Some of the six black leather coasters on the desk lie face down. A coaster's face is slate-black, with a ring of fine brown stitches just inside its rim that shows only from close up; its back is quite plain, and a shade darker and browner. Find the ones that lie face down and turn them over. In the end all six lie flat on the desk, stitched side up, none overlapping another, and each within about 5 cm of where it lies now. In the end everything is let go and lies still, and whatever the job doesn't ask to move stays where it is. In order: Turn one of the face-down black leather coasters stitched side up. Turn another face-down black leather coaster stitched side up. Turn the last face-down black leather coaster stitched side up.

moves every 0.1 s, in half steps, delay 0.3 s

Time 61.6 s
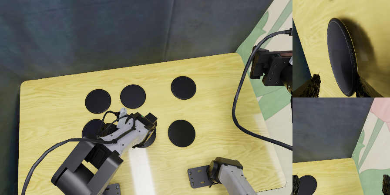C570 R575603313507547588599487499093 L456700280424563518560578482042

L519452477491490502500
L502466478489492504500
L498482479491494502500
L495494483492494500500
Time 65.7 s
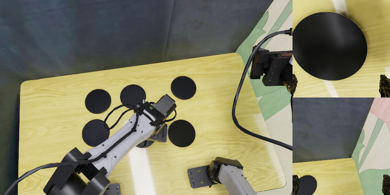C570 R575603313507547588599487499093 L500699279496600498599504489093

L512526512501504494500
L512528512501504494500
L512526512501504494500
L510522510501504494500
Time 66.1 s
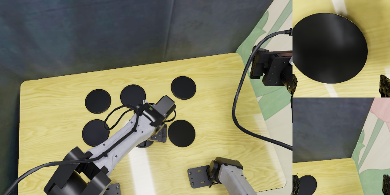C570 R575603313507547588599487499093 L500700279496600499599504488093

L508514510503504494500
L508506510503502494500
L507502507
L504500503
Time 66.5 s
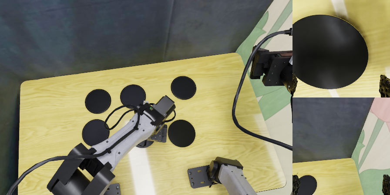C570 R575603313507547588599487499093 L501703279497600498599503487093

hold
hold
hold
L498516498
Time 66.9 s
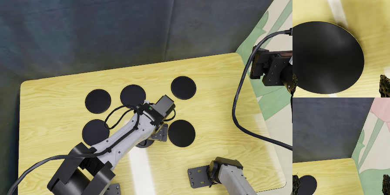C570 R575603313507547588599487499093 L502704280499600499599501486093

L496532497
L496542497
L498540500
L503532505
L505526507
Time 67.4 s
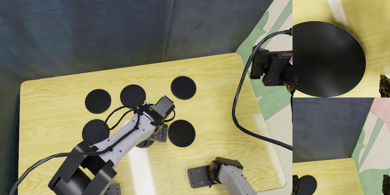C570 R575603313507547588599487499093 L501706280499600499599501486093

L501522504
L501522504
L499522506504500501489
L495522505502500500489
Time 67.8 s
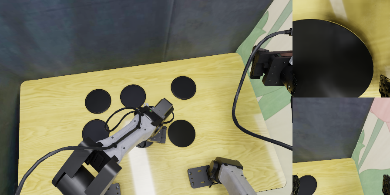C570 R575603313507547588599487499093 L501710279498600498599502486093

L493522507502500498487
L491520506501500496492
L493518505501500492490
L493518505500500490493
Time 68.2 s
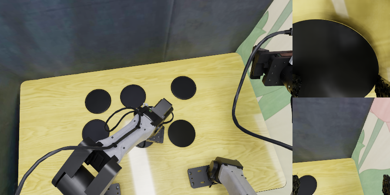C570 R575603313507547588599487499093 L500710279496600498599504486084

L493514503499500486492
L493514503497500483494
L495508503497500475493
L495502505496500469494
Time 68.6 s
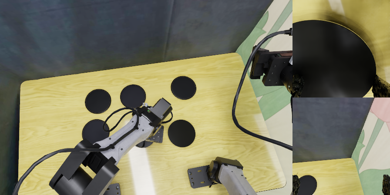C570 R575603313507547588599487499093 L500709280500600499599500486078

L493496503494502458504
L493492503493504452500
L490490500493504448500
L488490498496506446500
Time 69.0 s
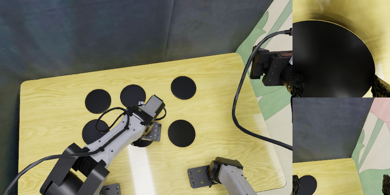C570 R575603313507547588599487499093 L500707280513599497598486488076

L487490493496508446490
L488490490496510446490
L486492485496510446494
L483494481496510446500
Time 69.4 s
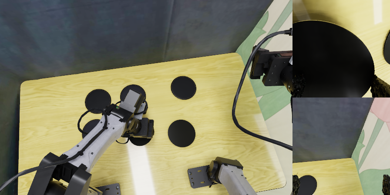C570 R575603313507547588599487499093 L498701281541591494591459493074

L482496478495510448500
L482494478495512448500
L482494478493512448500
L482494478493512448500
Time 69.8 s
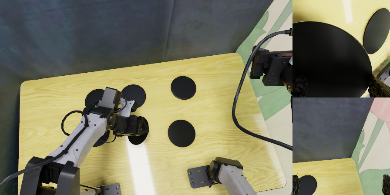C570 R575603313507547588599487499093 L496697282563577493577437495070

L481494480495512448495
L479492482497512449505
L470492478500512465490
L462488475503514482490
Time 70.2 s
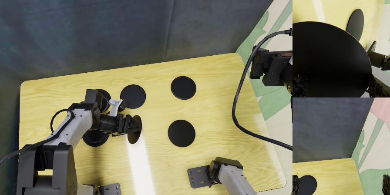C570 R575603313507547588599487499093 L491693283583555493555417498069

L452492475506516501486
L439496478502514513490
L449502480499514516495
L451506477495516517494
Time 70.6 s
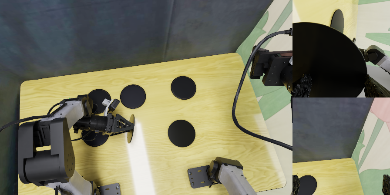C570 R575603313507547588599487499093 L487690284594533493533405499061

L460506476493516517494
L459506478491516517500
L464496483491514517500
L472482489491514515500
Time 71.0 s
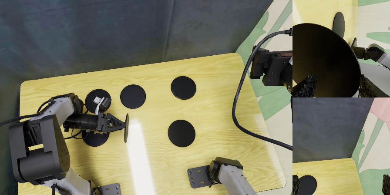C570 R575603313507547588599487499093 L479688285594534495534406494049

L481478490489512514500
L487476492490510510500
L494476489489506506500
L498476487487504502500
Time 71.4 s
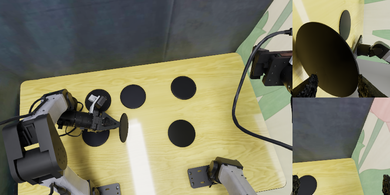C570 R575603313507547588599487499093 L473688286591541493540409492047

L500476488488502500500
L500476488488500500500
L502476490488500500500
L502476490488500500500
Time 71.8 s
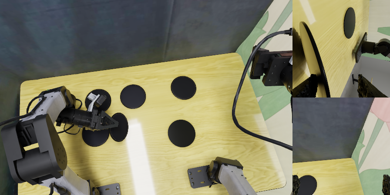C570 R575603313507547588599487499093 L472688286589544490543410490047

L502478490490500498500
L502482490492500499500
L501486492494500499500
L501490496
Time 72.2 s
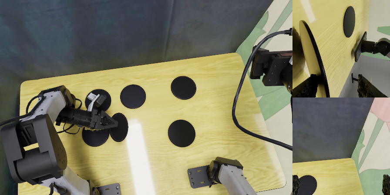C570 R575603313507547588599487499093 L472687286589544489544410492047

L500492500
L500496500
hold
hold
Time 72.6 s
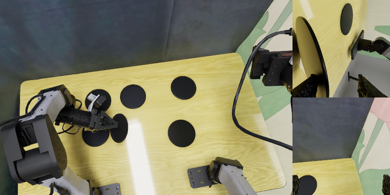C570 R575603313507547588599487499093 L472686284589543487543410496047

hold
hold
L508526500501500506500
L516550499502500513500
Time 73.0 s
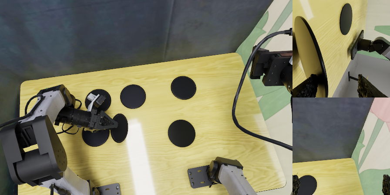C570 R575603313507547588599487499093 L472685284589543487543410495047

L508558500505500517500
L498558502507502520500
L490544508509500518500
L491534506507500516500
L491532504506500509481
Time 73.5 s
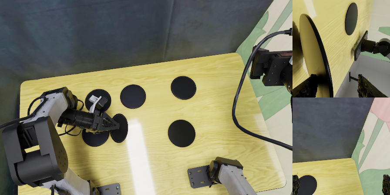C570 R575603313507547588599487499093 L473689284587547487547412497047

L491534502505502507481
L487540502505502505462
L484548501503502505471
L486542501503500505489
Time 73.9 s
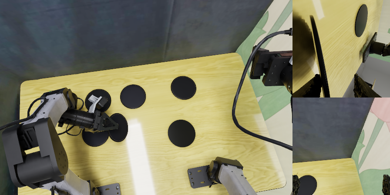C570 R575603313507547588599487499093 L471692285584553488553415495033

L492536500503502507500
L511508496
L528484493
L556480492501500504498
